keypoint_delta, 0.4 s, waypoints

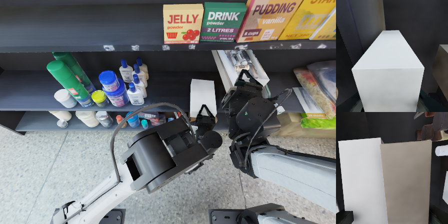R 224 337 326, 23 -2 97, -8 100 4, 60. L 143 512 323, 10 4 99, 5 -100 4, 45. Camera 541, 0 85 53, 100 0 0

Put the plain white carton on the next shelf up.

R500500500500504501500495500 L503481501492533498498444503
